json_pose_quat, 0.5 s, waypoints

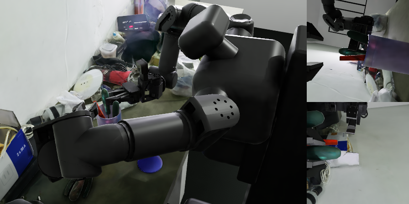R 419 -44 191, 64 76 9, 77 -63 -10, 28. L 418 82 254, 10 -99 -11, 97 12 -19, 40. Camera -90 791 996, 28 -71 -65, -93 -36 0
{"right": {"position": [0.419, -0.044, 0.191], "rotation": [0.344, -0.625, -0.256, -0.652], "gripper": 0.028}, "left": {"position": [0.418, 0.082, 0.254], "rotation": [0.450, 0.443, 0.598, -0.494], "gripper": 0.040}}

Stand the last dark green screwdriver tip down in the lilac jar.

{"right": {"position": [0.418, -0.047, 0.183], "rotation": [0.342, -0.627, -0.254, -0.652], "gripper": 0.000}, "left": {"position": [0.418, 0.083, 0.254], "rotation": [0.449, 0.443, 0.598, -0.494]}}
